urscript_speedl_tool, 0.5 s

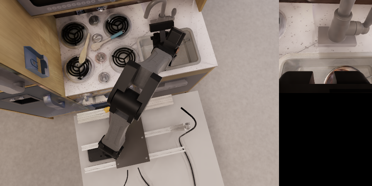R 91 840 392, -11 71 69, 98 -3 18, 5. Camera 901, 0 98 22, 100 0 0

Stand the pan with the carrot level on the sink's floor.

speedl(in_tool([-0.022, -0.008, 0.012, 0.02, -0.04, 0.03]), a=5)
rq_move(255)
